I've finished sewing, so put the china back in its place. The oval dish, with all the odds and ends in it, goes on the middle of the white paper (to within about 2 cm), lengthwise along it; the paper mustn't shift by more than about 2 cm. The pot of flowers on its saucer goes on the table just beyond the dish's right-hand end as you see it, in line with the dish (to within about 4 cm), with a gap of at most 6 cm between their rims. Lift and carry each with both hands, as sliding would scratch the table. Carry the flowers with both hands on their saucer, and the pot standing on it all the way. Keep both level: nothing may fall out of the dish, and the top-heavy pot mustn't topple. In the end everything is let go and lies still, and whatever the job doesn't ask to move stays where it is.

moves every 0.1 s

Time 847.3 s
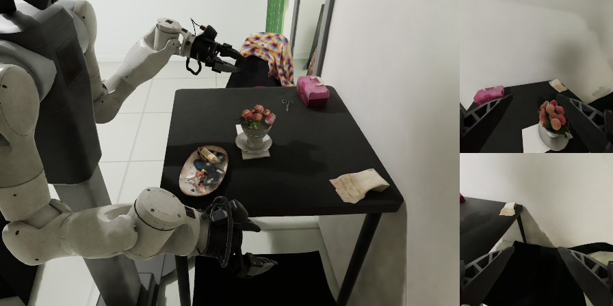C539 R525641349578556526532499405083e409638356 L517612500594527479478500402083e398638483

R501501511498497498500 L502499500505500501500
R502503521495494497500 L505499500510500502500
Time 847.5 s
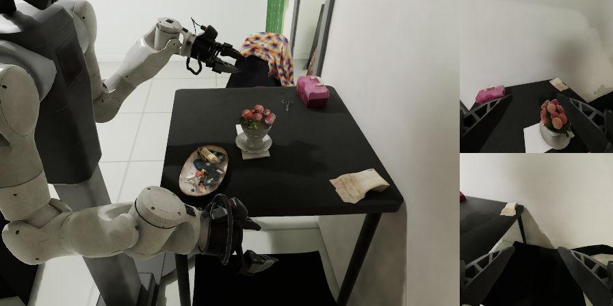C539 R525641351579555527535496406083e408638356 L517612500594529481478504402083e398638485

R501505531493491496494 L507497499514501503495
R501505536492489495494 L508497498516501504495
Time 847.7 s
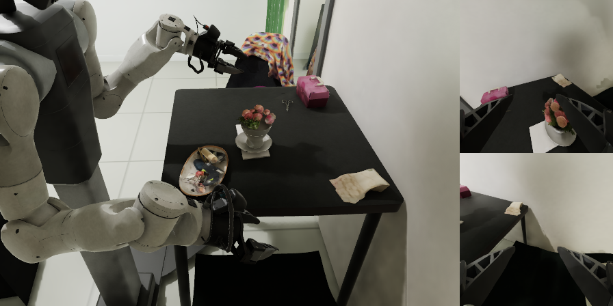C539 R525642358579554530541490409079e407639358 L519612500593534484478514404080e399636489

R500504527495492497500e497502511 L506497499511500503500
R501504527495492497495e497501512 L506497498512501503495
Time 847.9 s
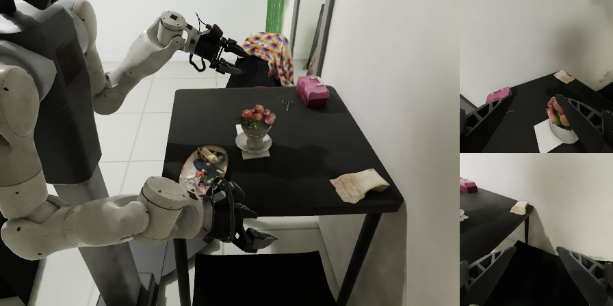C539 R525643362578554531545486412078e406639359 L520612500592537485477519405078e400635493

R503503533493490494500 L507498500516501503495
R501503525495493496500 L505498499511501502500
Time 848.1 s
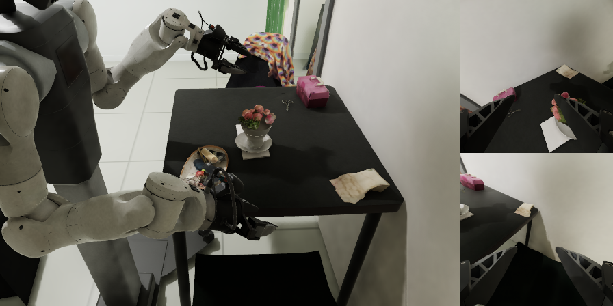C539 R526643369578552535551479417074e405639361 L521612500591541490476531408074e401633499

R500505525494493497500 L506499499512501502500
R502505531492490494500 L509499501517501503500e511490519
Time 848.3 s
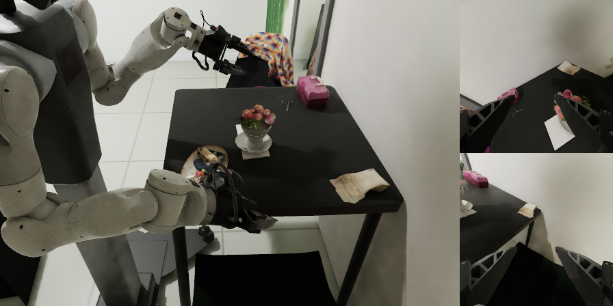C539 R526644374578551536555473421074e404639361 L523611500590543494475540412074e402631502

R500505524495492496500 L506499500511501503500e510494510
R500507522495492497493 L506500499511501503493
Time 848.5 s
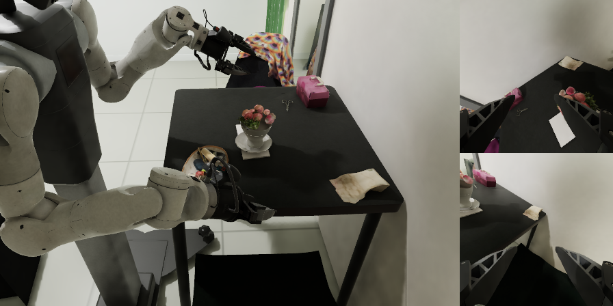C539 R526645379577550539558469425072e404639361 L524611500589546497473546416073e404629505

R501506529492490495493 L508501501516501503493
R500508535491488494493 L510502501519502503493
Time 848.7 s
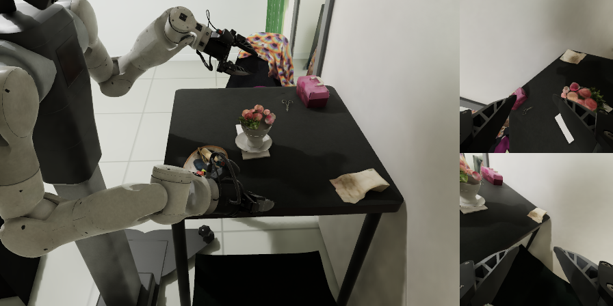C539 R527645384576550541561464430067e404639361 L525611500588547501472554420068e406627508

R500508535491487493500 L510503503519503504500
R501509533491487494494 L510504503519503504494
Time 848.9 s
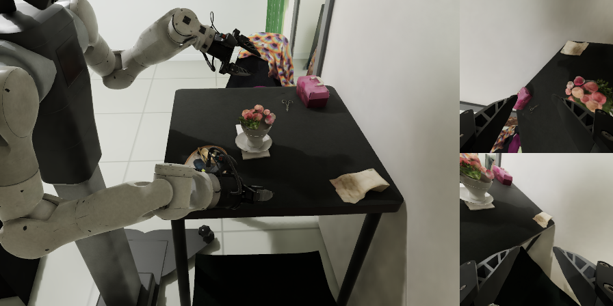C539 R527647393575548546566454441063e404639359 L528612501586550507468566432064e408622514

R501508532491488494500 L510504504519503503500e512489510
R502506531491488493494 L510507503518504503494e510493506
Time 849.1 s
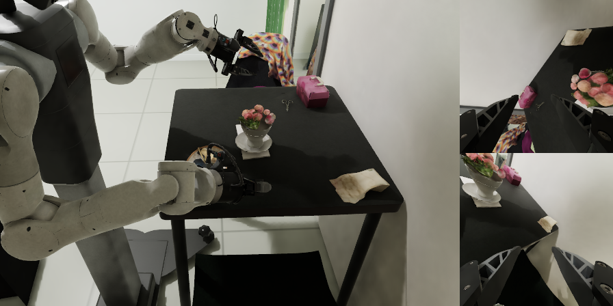C539 R527649399573548549569447450060e405639358 L530613502586550512465574443060e410619517

R501507531492487493500 L510508502518505503500
R501507529492487493494 L510509505519505503494
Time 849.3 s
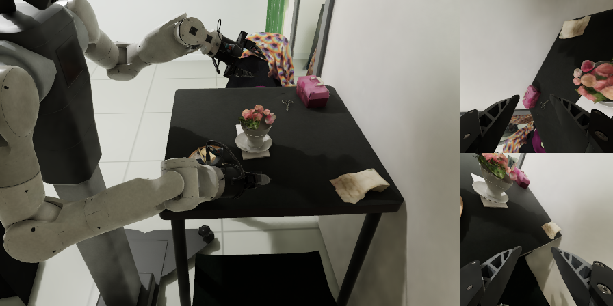C539 R527650405570547554570441460056e407638357 L532615503585550516461580455057e412617519

R501507528491488493500 L510510505518506503500
R501506528492488492494 L511512506518507503494e504497501
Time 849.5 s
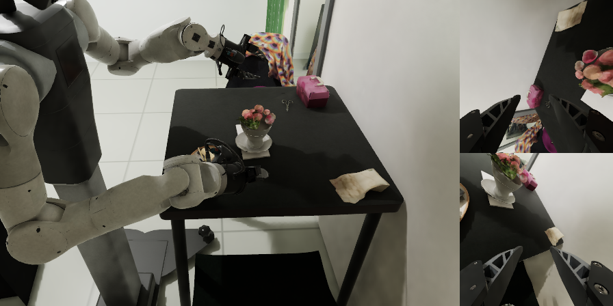C539 R527652411568546557569435470053e409638356 L534617504585550519457585468053e413615521

R501506528492487492500 L511514508518507503500e502500499
R501507526492487493495 L509519507516508503495
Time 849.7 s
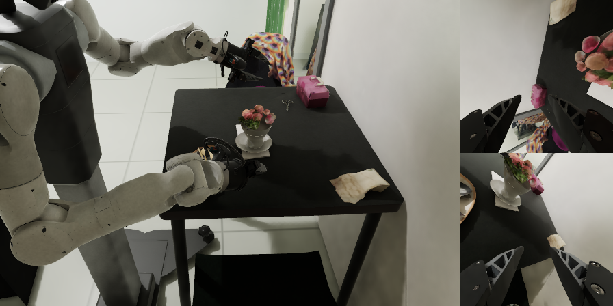C539 R527653417565546561568429480049e411638355 L536620505585549520454587482050e413615521

R501506525492488493500 L509520509517509502500
R501506524492488492494 L508525511516511502494
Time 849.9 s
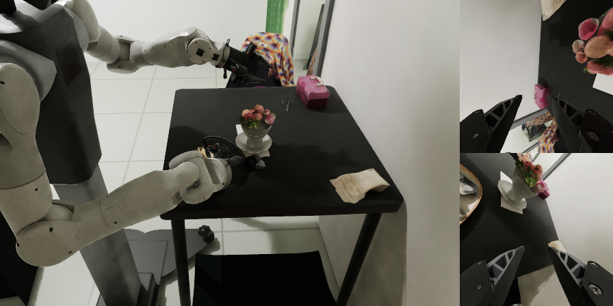C539 R527654421563546563566426488047e413638355 L538622506586547520453588493048e412614522

R501506524492487492495 L507528511514513503495
R501506523492487493494 L505531513512514503494
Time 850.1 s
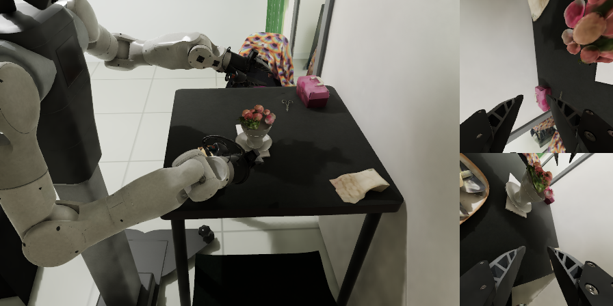C539 R527656427558546567561421501042e417637354 L540629508587547515452587510043e410611524

R501505522492487492500 L504533513511515503500
R501505521492488492495 L501536514509516503494
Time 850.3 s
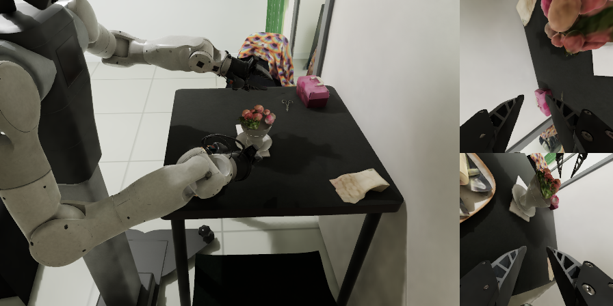C539 R527657432555547569556418511039e421636353 L541635510588547507453585523040e408609526

R501506520492488493500 L500536514507517503500
R501506520493487492494 L497537513505517504494
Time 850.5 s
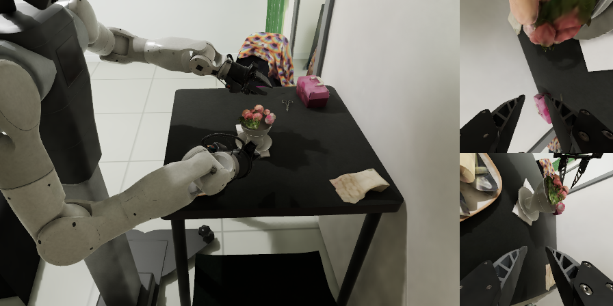C539 R527658436551547572550416520036e424635353 L541642512587549498455583533036e407607528

R502506519493487492495 L495535512503517504500
R501506518492487493494 L493533510501518504495
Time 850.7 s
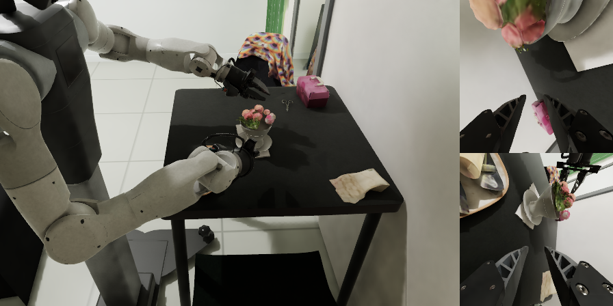C539 R527659440546549574543414529032e428634354 L540649513585551486458581540033e407606529

R501504518492487492500 L493530509501518504500
R501504517493487492500 L491526508501517504500
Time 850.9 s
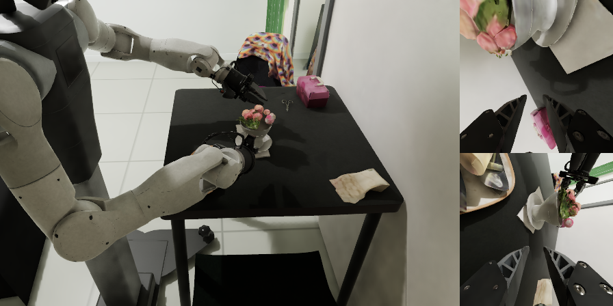C539 R527660444542550576534414538030e432633354 L538655514581553474462580546031e408605529

R501505516493487493500 L490524506500517504500
R502505515493488492500 L488521503500518504500
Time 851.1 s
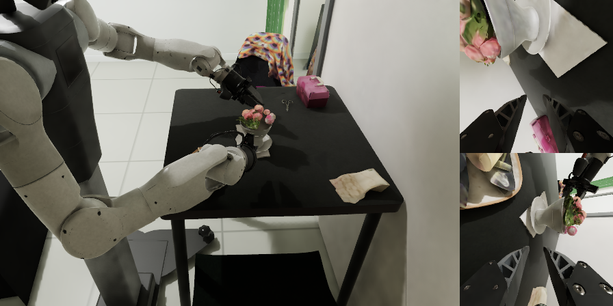C539 R527661446538551577528414543030e435632354 L536659514577555466466579550031e410605529

R501504516493487492500 L487519500500518504500
R500504516493487493500 L486515496500518504500
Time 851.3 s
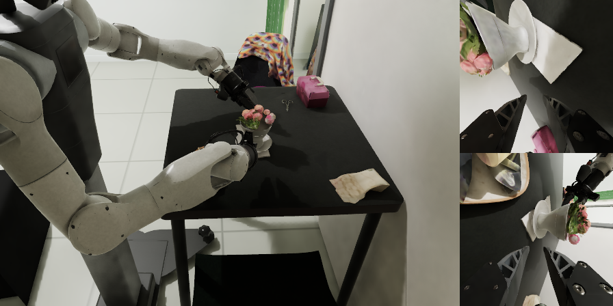C539 R526663450533554578516416551030e439630355 L532663513567557453472578556031e414604528

R501503515493487492500 L485512494499517504500
R500503515493487492500 L483507490500517504500
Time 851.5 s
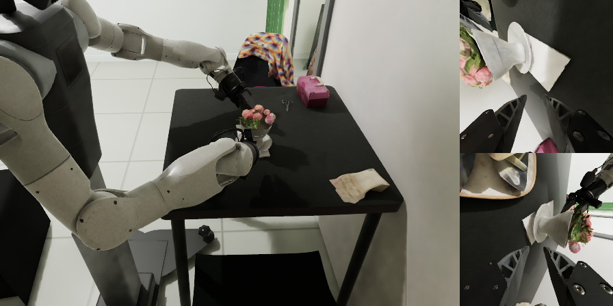C539 R526663453529556578506418557030e443628357 L529665511559559445478578559031e418604528

R501503513494489494500 L483504489501516504500
R501501509496492496500 L489501492500511502500e510488504
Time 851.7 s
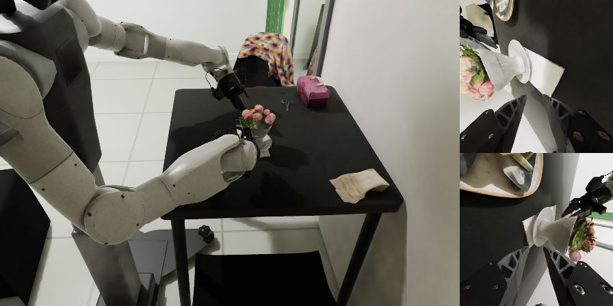C539 R526664455525558578499420560030e446626358 L526666509551560439483577561031e420602528

R501501506497494497500 L492499493500507501500e506487505
R500501505498495497500 L491499495502506501500
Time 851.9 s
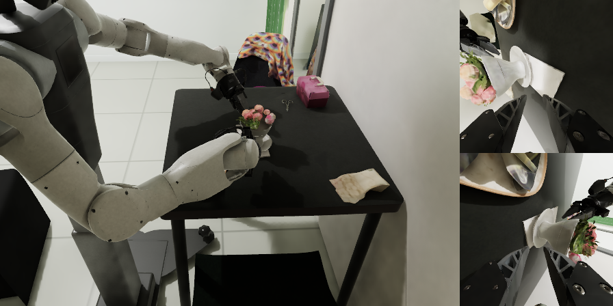C539 R526664456523559577495421561030e448625358 L524666507547561437485577563031e421600529

R500501504498496497500 L493497493501506501500
R500501503498497498500e509492496 L494498493501505501500
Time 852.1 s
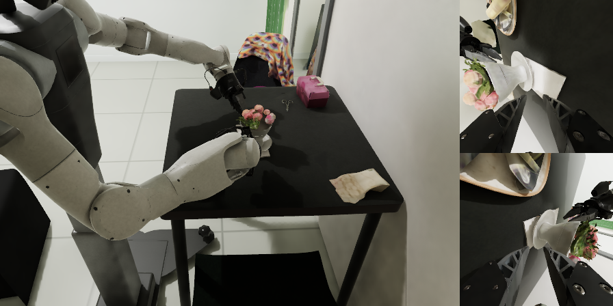C539 R526665456523559577492422562030e448625359 L522666506545562435487576563031e422599529

R500500504499497498500e509492495 L495498496501503500500
R501501501498498498500 L495498496500503500500e502489505
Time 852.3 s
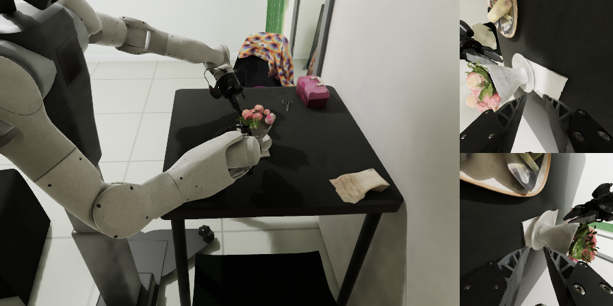C539 R526664458522559577489423562030e451623358 L521665505543562434489576564031e422598529

R501501501499498499500 L495500496500504501500e504488504
R501500501499498499500 L496499497501503500500
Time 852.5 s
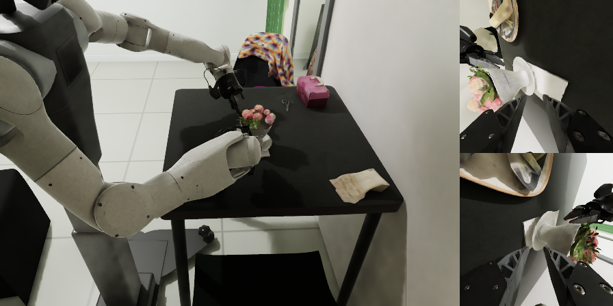C539 R526665457521560577488423563030e451622358 L521665504541562433490576564031e422596530

R501500502499498499500 L496498498501503500500
R500500503 L497499498
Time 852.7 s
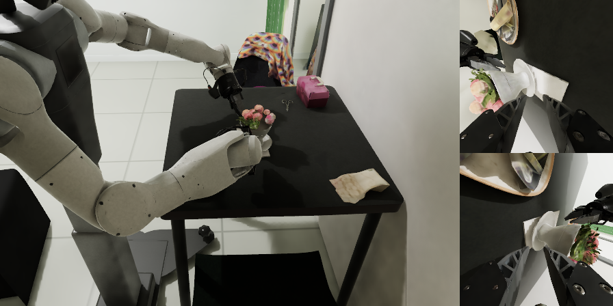C539 R527665458521560577487424563030e452622358 L520665503540563433491575565031e422596530

Re505495496
Re504495496 Le502495501
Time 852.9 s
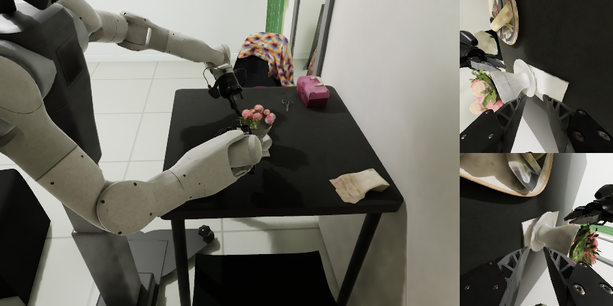C539 R526665458520560577487423563030e452621358 L520665503539563433491575565031e423595530

Le502495501
hold
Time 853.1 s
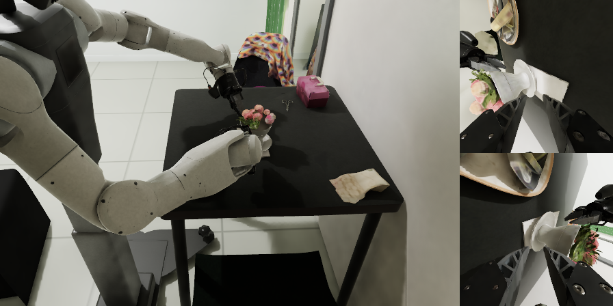C539 R526665458520560577487424563030e453621357 L520664503539563433491575565031e423595531

hold
hold
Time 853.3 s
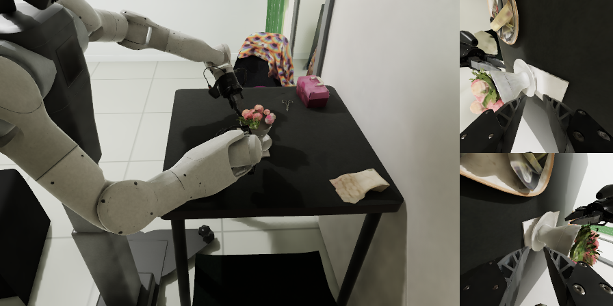C539 R526665458520560577487424563030e453621357 L520664503539563433491575565031e423595531

hold
hold
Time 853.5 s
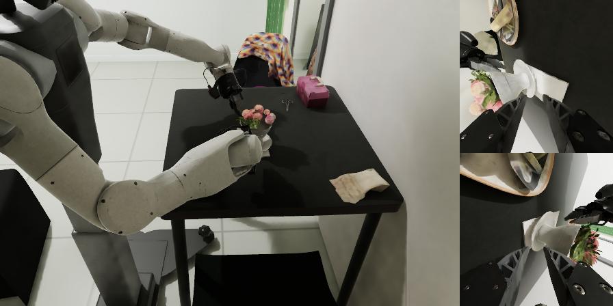C539 R526665458520560577487424563030e453621357 L520665503539563433491575565031e423594531

hold
hold
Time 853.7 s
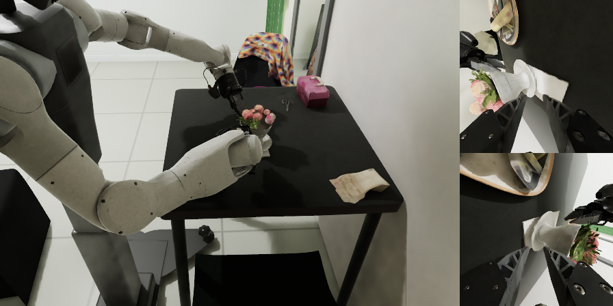C539 R527665458520560577487424563030e453621357 L520665503539563433491575565031e423594531

hold
R501503502 L502503496
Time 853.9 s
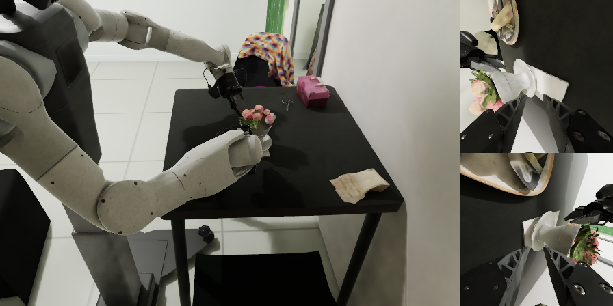C539 R527665458520560577487424563030e453621357 L520665503539563433491575565031e423595531

R502507504 L505507491
R503511509499501499491 L508512484500501500491
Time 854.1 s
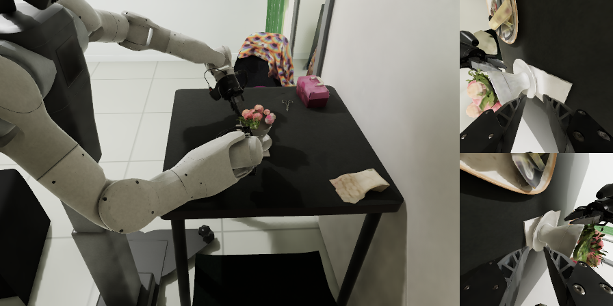C539 R528667459521560577487424564028e453621359 L521666501539563433492575565029e424596530

R503513512499501499491 L509515481500502501491
R502512512500501500490 L509514484500502501490
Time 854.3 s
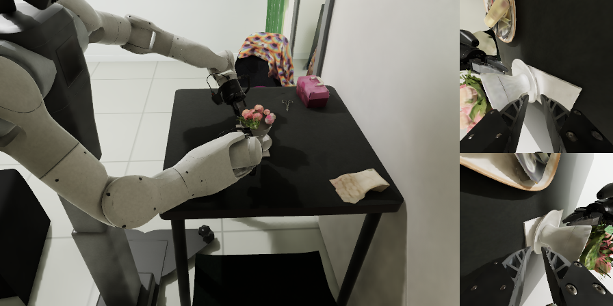C539 R528669461522561576487424564021e454621361 L523669497538563432493575565021e427597528

R503512510500501500494 L507512487500501500494e513500494
R503510511500500500491 L506511491500500500491e510498496
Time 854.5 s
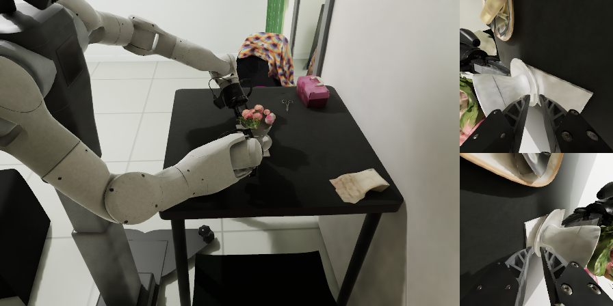C539 R529672463523560576487424564015e454620363 L524671495538562432493576565016e429598526

R503509511500500501494 L504511492501500501493
R502505507 L503506494
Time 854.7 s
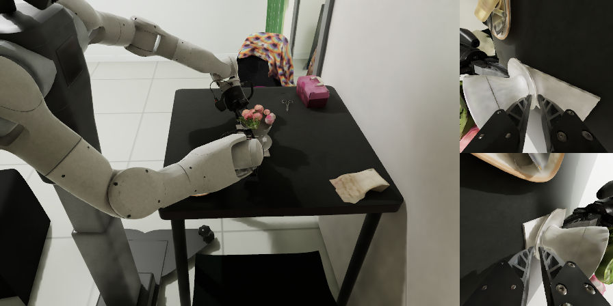C539 R530673465522561576488424564011e455620366 L525673493538563432492575566011e431598526

R500503504 L501503497
R500501502500499499489 L500502498500500500489
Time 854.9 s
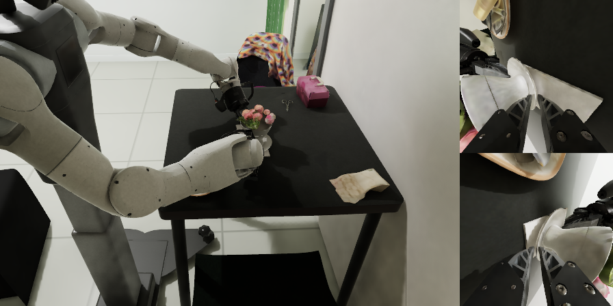C539 R530674465522561576488424564008e455620366 L526673493538563432492575566007e431598525

R499500502500499499489 L500502498500500500489
L500501499
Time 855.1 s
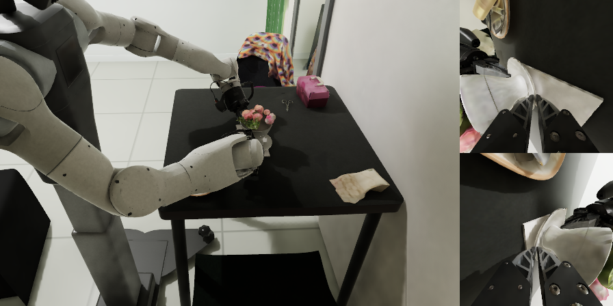C539 R530674465522560577487424564004e455620366 L526673493538563432492575566004e431598525

hold
L500501498
R499494501 L500495499
